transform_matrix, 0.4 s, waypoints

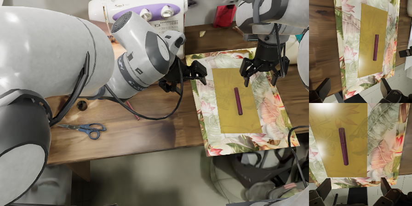R 435 -379 133, -38 3 -92, -8 -100 0, 88. L 427 -141 171, -7 -57 -82, -1 -82 57, 88. Camera 2 5 873, 48 -2 -88, -9 -99 -3
right matrix: 0.921 -0.078 -0.382 0.435 -0.072 -0.997 0.029 -0.379 -0.383 0.001 -0.924 0.133; gripper: 0.088
left matrix: 0.997 -0.013 -0.074 0.427 -0.053 -0.823 -0.566 -0.141 -0.053 0.569 -0.821 0.171; gripper: 0.088

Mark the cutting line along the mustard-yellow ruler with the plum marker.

done
